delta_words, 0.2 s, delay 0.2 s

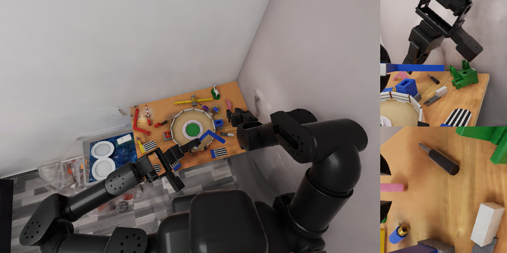R 208 849 361, -8 76 65, -99 3 -16, 29. L 20 744 174, 77 38 51, -38 92 -12, 12. Camera 908, -1 95 31, 100 1 0

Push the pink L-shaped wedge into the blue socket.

R left 4 down 36 away 33 tipaway 0 open 1 L right 0 close 12
